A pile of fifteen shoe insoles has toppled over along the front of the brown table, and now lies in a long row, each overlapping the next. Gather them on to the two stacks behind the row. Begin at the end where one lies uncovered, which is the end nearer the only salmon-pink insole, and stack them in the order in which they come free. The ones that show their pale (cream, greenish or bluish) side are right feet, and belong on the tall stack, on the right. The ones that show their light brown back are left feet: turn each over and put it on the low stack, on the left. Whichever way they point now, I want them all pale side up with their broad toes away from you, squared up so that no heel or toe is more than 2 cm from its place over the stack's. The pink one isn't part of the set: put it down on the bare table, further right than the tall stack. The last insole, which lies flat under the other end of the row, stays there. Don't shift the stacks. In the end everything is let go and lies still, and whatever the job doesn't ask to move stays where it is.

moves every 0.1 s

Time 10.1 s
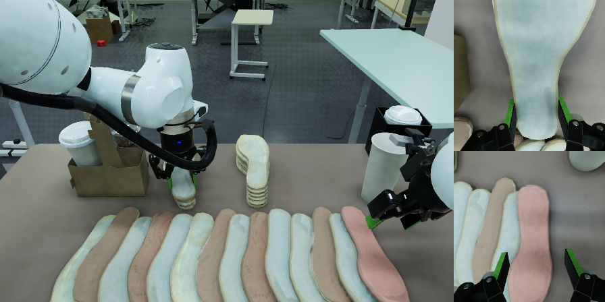C534 R577623365477593529597519515076e615511245 L472635409500600500596500527055e428520309

R490538510500500502500 L500501502500500501520
R491536510 L502491498500500501520
R492528510 L503480495500500501513
R493514506 L510464478
R495510503 L517458464
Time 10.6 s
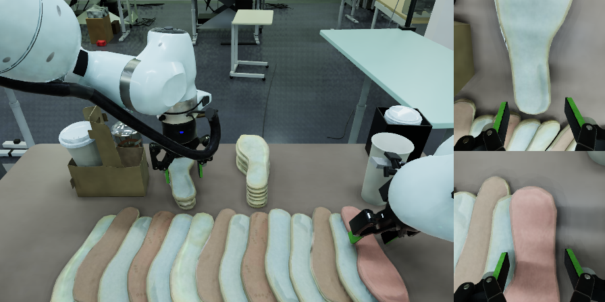C534 R574638369476593529597520515076e612506267 L476625404500600500596500527075e424517303

R498504501501500501460 L522459453500502489500
R498502501501500501460 L520462452500504478500
R499500500500500500460 L509472458501505468500
R499500499500500500460 L509477461502506465500
R500490499500500500460 L508483464503506464500
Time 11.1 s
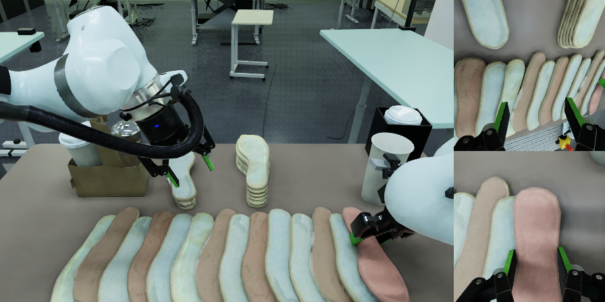C534 R573639369476592530597521515058e612506268 L485607381546589500587455518075e406507281

R502480499500500500460 L505485465504505466500
R492470499499499500460 L502484465505505466500
R482469499 L499485464505504466500
R473478520500500498490e481499504 L493484463505504464500
R473487539500500496490e474495532 L489483462506503463500
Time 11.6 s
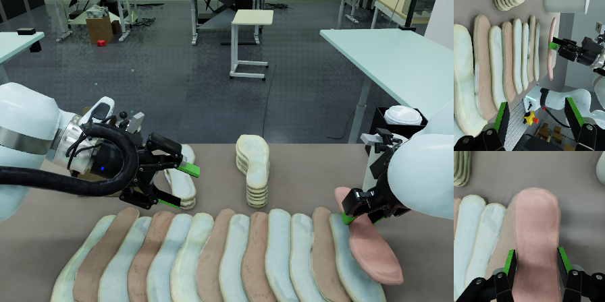C534 R567626371476592531597520517058e611507258 L485599364587550501550413507075e391507269

R474498557499500495490 L479486470507502464500
R476501564499499494490 L472491477507501466500
R481501565500499493490 L477496491505501476500
R480501564500499494490 L486501499503501486500
R485504565500499494490 L498500503501501496500
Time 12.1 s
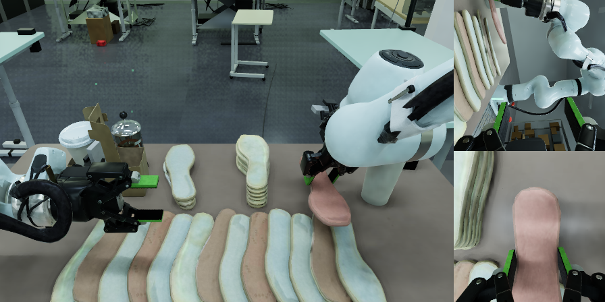C534 R555626403484594530598510518058e600508290 L475595353600502502502400496075e386507273

R490508566500499494490 L499499502
R496514566500499493490
R499517565500499493490
R500521552500500494490
R500522540500500496490
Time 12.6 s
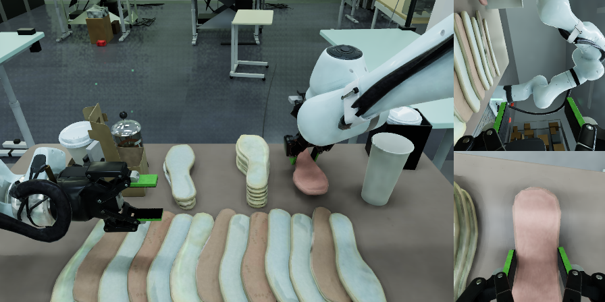C534 R552636438495595530598499521058e594522320 L474594354600501502501400496075e387507273

R499517518
R499511507500500498490
R499503500
hold
hold
